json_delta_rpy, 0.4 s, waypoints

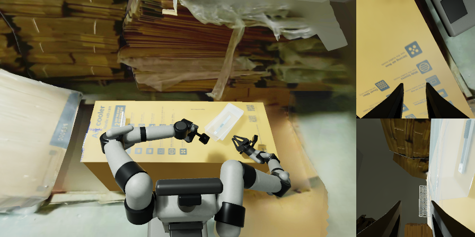R 442 -337 102, 73 68 3, 2 2 -100, 33. L 374 -45 222, 3 -6 -100, -86 51 -6, 26. Camera -155 47 1221, 55 -3 -83, -2 -100 2

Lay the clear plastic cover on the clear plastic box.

{"right": {"position": {"x": -3.8, "y": -0.3, "z": -6.4}, "rotation": {"roll": -0.5, "pitch": 0.6, "yaw": -0.2}, "grip": 0.37}, "left": {"grip": 0.30}}
